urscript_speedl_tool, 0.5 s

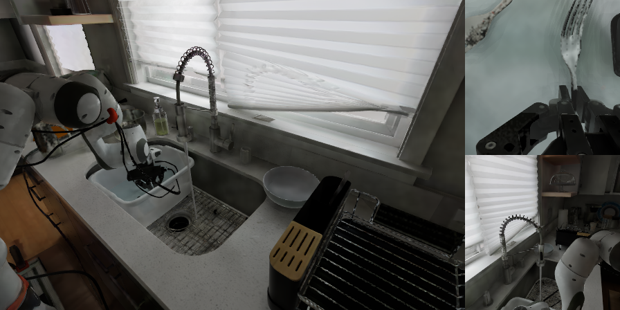R -384 732 870, 10 99 1, -98 10 -19, 8. Camera 543, -1 52 85, 100 1 0

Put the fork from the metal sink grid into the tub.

speedl(in_tool([-0.006, -0.004, 0.019, 0.01, 0.01, 0.00]), a=5)
rq_move(255)
